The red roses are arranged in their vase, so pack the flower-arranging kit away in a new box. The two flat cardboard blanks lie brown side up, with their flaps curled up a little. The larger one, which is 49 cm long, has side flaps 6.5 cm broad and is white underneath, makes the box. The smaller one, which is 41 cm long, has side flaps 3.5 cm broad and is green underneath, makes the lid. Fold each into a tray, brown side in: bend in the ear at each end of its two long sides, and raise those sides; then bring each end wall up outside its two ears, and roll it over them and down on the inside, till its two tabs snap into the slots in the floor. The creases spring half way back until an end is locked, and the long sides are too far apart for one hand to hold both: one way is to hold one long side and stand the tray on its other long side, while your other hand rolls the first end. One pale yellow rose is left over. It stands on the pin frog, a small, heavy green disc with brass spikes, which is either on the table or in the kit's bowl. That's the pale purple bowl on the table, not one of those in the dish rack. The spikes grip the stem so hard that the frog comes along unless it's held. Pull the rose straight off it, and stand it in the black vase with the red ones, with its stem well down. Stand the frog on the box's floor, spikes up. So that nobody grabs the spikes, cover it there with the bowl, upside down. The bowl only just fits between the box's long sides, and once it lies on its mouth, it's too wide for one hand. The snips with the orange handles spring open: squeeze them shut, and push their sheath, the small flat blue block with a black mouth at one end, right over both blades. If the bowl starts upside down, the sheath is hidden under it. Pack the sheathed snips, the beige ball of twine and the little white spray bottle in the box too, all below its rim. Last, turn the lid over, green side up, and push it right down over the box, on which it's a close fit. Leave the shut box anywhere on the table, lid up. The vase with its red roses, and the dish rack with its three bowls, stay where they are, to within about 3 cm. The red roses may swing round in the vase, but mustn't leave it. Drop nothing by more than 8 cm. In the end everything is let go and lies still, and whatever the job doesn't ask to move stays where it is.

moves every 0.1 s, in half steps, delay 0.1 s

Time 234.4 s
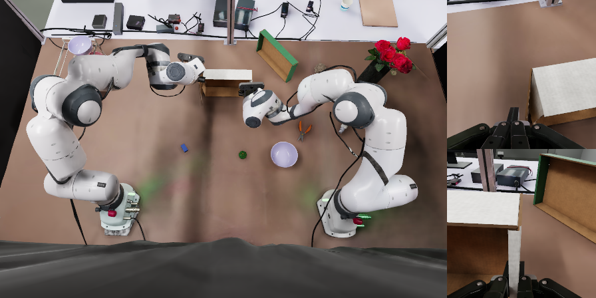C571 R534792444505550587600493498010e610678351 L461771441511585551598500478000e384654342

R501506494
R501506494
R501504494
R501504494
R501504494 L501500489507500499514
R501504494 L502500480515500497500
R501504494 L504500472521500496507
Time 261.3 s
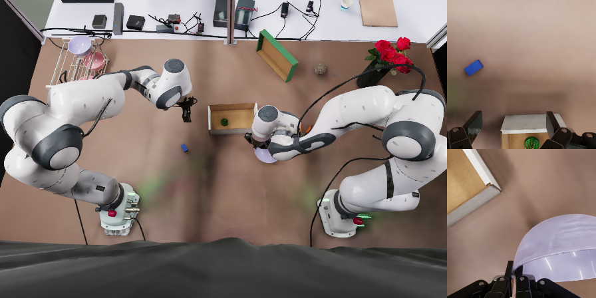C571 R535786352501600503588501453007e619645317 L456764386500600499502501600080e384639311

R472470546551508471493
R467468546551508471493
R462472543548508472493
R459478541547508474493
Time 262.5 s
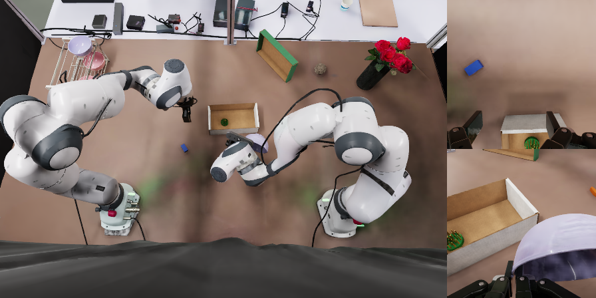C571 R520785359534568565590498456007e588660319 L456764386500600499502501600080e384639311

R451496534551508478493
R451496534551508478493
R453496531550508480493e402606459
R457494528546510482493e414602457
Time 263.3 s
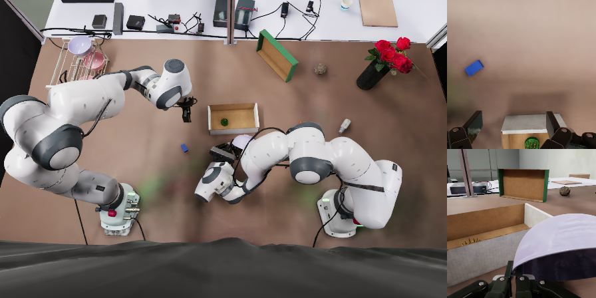C571 R510793362542531585590497456007e564686311 L456764386500600499502501600080e384639311

R494478519523508497493
R496480516523508497493
R495482513523508497493
R496482511519508499493
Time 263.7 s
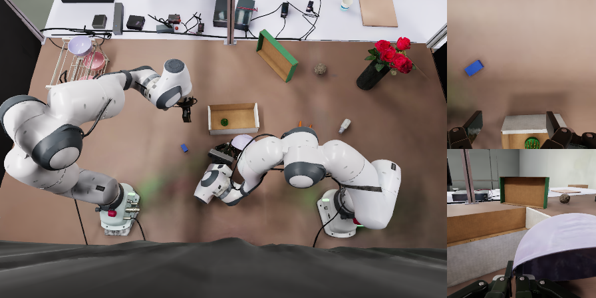C571 R509795363543524587590497456007e561691310 L456764386500600499502501600080e384639311

R496480511515508502493
R498480512511508504493
R498478512509508505493
R498478512509508505493
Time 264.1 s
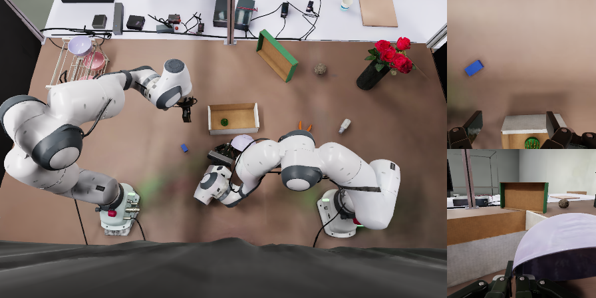C571 R509795363544519588590497456007e559694308 L456764386500600499502501600080e384639311

R499480511507506504493
R501482507504504500493
R502486501
R501490498
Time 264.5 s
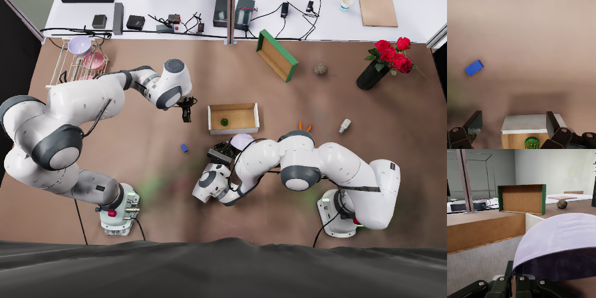C571 R508793365546518587588500453007e559695309 L456764386500600499502501600080e384639311

R502494497
R500496496
R500498496
R500498496
R500498496
hold
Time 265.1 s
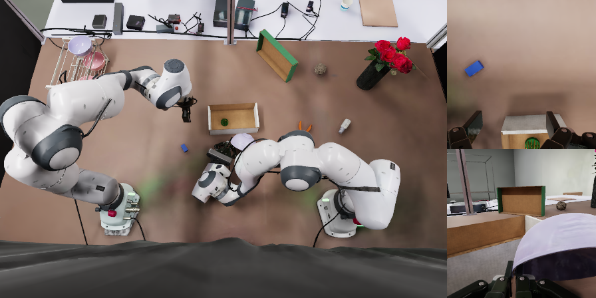C571 R508793365546517587588501453007e559695308 L456764386500600499502501600080e384639311

hold
hold
hold
hold
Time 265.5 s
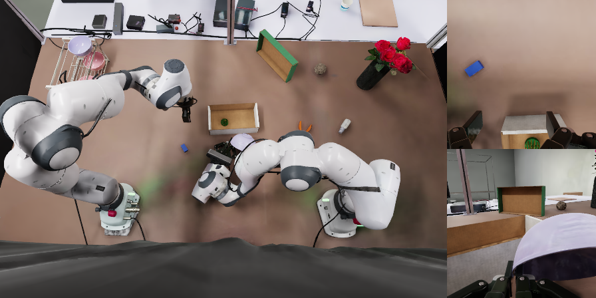C571 R508793365546517587588500453007e559695308 L456764386500600499502501600080e384639311

hold
R502506501
R499514502
R498520499
R496524495
R494524494
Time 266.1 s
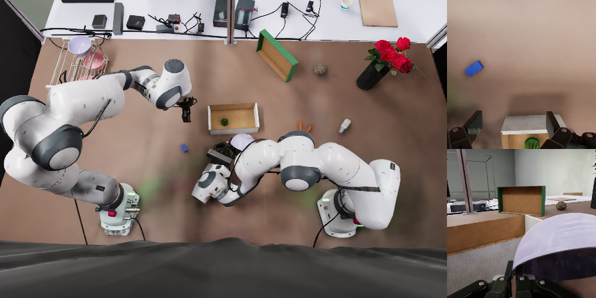C571 R509793364546517587588499453007e559695308 L456764386500600499502501600080e384639311

R491522495
R490518497501500503537
R491514500501502503537
R490512501503502504536
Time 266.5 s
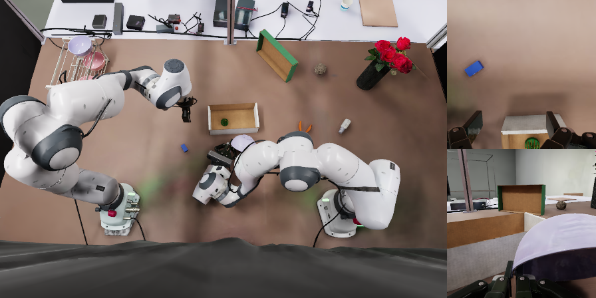C571 R509795363546517587589498454013e559696308 L456764386500600499502501600080e384639311

R492512502503502504524
R492512502501502503512
R493512501
R495508502
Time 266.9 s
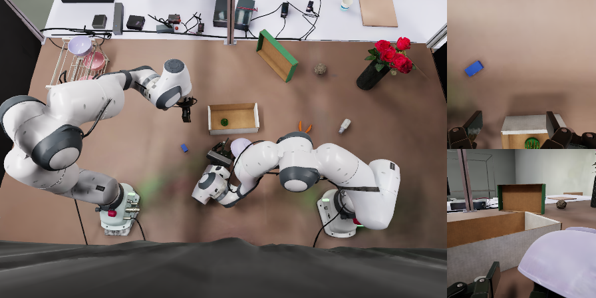C571 R508795364546518587588499453043e558697308 L456764386500600499502501600080e384639311

R497504501
hold
hold
R502496501
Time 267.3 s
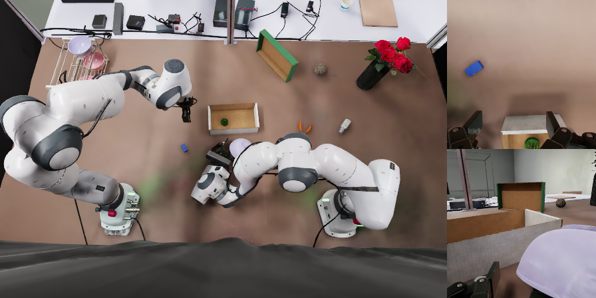C571 R508797363547518587588499453043e558699308 L456764386500600499502501600080e384639311

R502496501
R493502487495500504500
R487508474492500507500
R480512461486500508500
R476518452481500510500
R478522449478502511500
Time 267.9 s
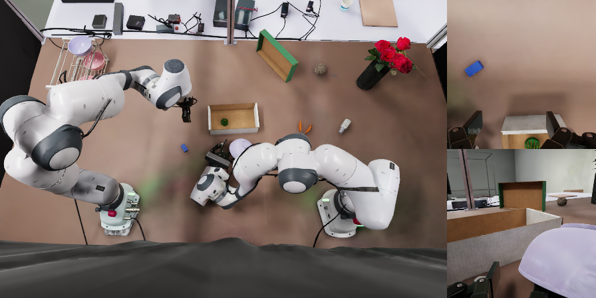C571 R505797361545519587589500454043e558699307 L456764386500600499502501600080e384639311

R481522448478502511500
R482522446478504511500e501482489
R482520446478504511500e501482489
R482518446478504511500
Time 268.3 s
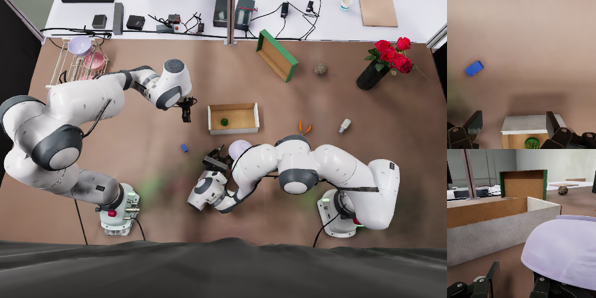C571 R502800354544528586589501454043e557698306 L456764386500600499502501600080e384639311

R479512447479502509500
R479510447482502508500
R480506445483504506500
R488504459485504506500
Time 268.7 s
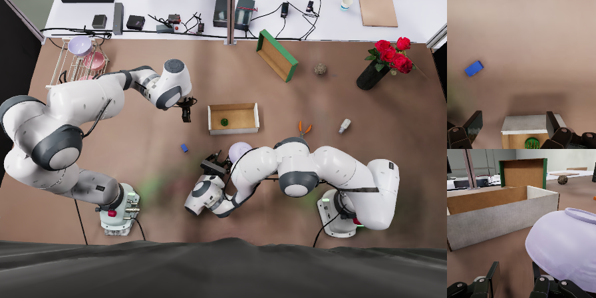C571 R498801348542534584589501454043e557698304 L456764386500600499502501600080e384639311

R488504461486504504500
R491506463487504502500
R491506463487504502500
R494508469490504501500e497494485
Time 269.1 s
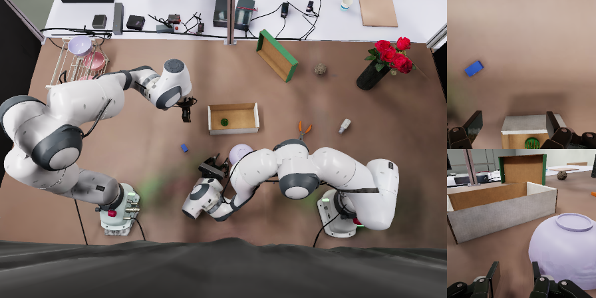C571 R496801343542537583589502454043e556698302 L456764386500600499502501600080e384639311

R493508471490504501500e498496483
R494508474490502501500
R491508475490502501500
R493508475490502501500
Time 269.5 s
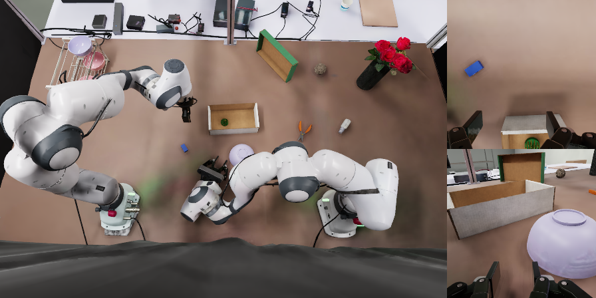C571 R494801340542538582589502454043e556698300 L456764386500600499502501600080e384639311

R492508477490502501500
R495510481491502500500
R497510485491502500500
R500510488491502500500
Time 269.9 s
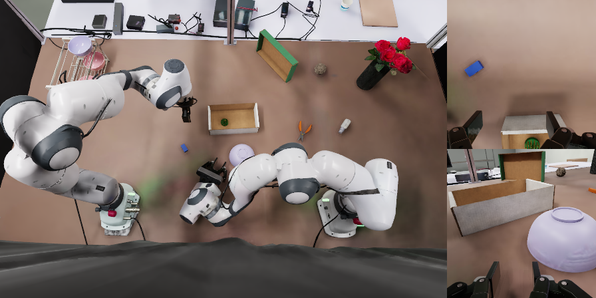C571 R493800338541539582589502454043e556698299 L456764386500600499502501600080e384639311

R500512491491504500500
R502512492491504500500
R502512492491504500500
R499510493492502498500
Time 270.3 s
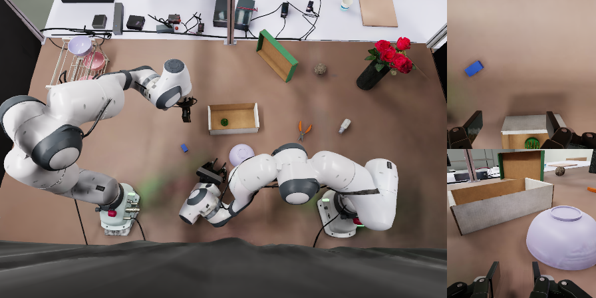C571 R493801337542540582588502453043e556698298 L456764386500600499502501600080e384639311

R499506497494500499500
R498504499
hold
hold
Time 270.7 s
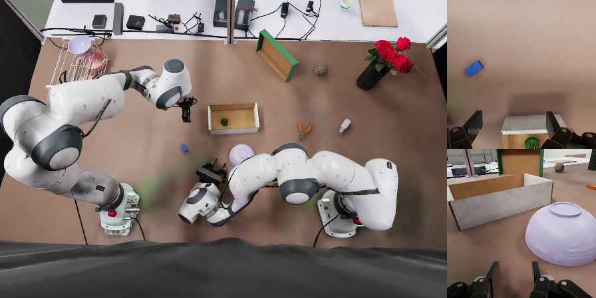C571 R493802336542542580588501453043e556698298 L456764386500600499502501600080e384639311

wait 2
R504470497486506504500
R507442495475510509500
R506434497475510509500
R521416500467514514508
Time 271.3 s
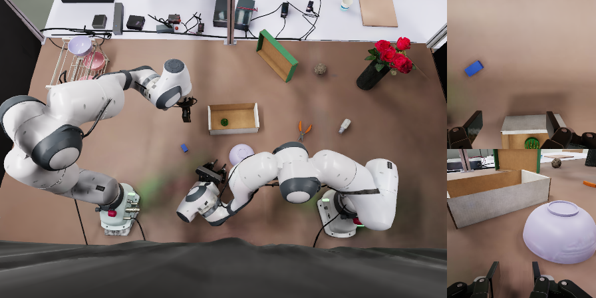C571 R493800335544548576587499450043e557696300 L456764386500600499502501600080e384639311

R538414501463516516508
R564424501461520520510
R581428507462524522500
R597440511464526523506e614358555
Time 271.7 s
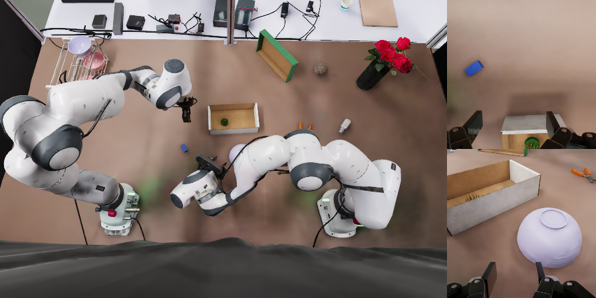C571 R494790335547565559581495441053e564683308 L456764386500600499502501600080e384639311

R610448511467526525500e623360542
R615454512471528527507
R621454508475528527500
R621460508477530528507
